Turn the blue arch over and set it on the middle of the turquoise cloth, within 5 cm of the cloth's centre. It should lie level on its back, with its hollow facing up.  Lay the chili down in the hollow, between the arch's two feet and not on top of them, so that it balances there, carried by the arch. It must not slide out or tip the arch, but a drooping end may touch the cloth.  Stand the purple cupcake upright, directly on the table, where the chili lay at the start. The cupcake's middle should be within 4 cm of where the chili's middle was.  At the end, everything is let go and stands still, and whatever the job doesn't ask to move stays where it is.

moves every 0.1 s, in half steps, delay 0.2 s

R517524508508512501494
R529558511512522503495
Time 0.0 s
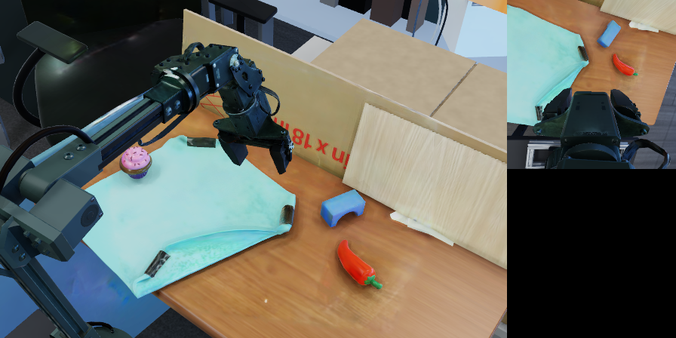C546 R503640389528596508413522544051

R525552505509520505500
R521560504505522507500
R530562513513528505500
R538574512515530504500
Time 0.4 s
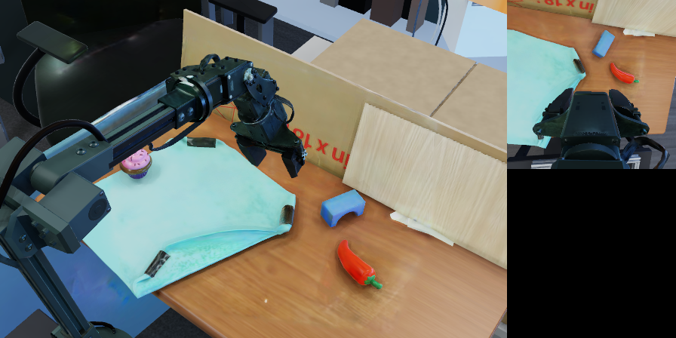C546 R509645393532593516420518557046

R537576510515532504500
R535576508514532502500
R533574508512530501500
R518556500502518504500
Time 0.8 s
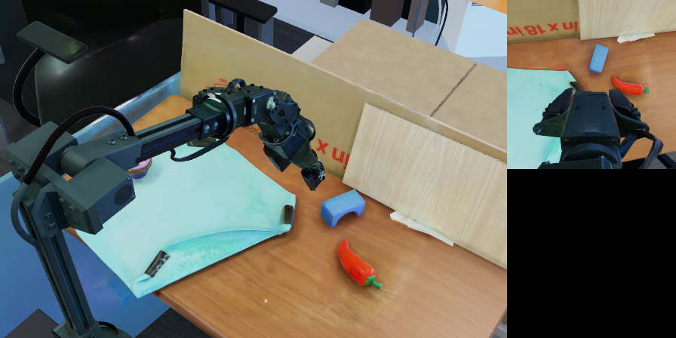C546 R518656398537590524435506575046

R516546500500514502500
R521544506504518500500
R523546505502516500500
R514540500500510500500
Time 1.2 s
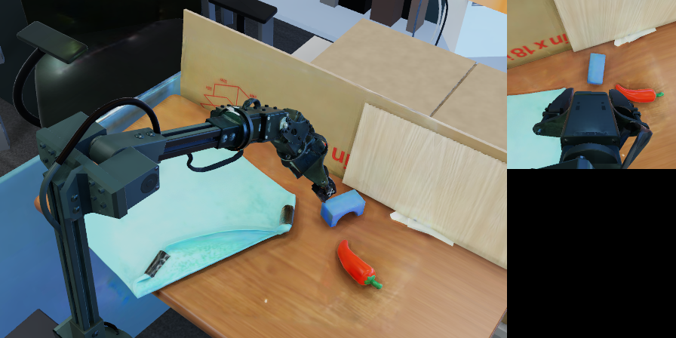C546 R522662400540588525445501583046

R508536497498506502500
R506532497
R504532498496504502500
R504528498
